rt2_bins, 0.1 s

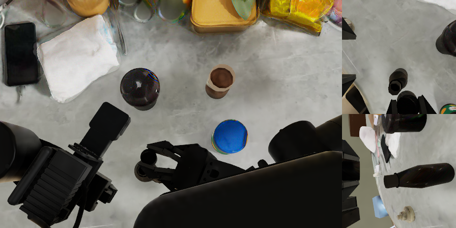R 205 67 220, 45 70 -55, -79 60 11, 29. L 189 182 217, 1 0 -100, -70 -71 0, 52. Camera 161 42 899, 17 -4 -98, -24 -97 0

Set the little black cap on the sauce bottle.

0 126 130 127 127 127 131 255 128 128 128 128 128 128 132
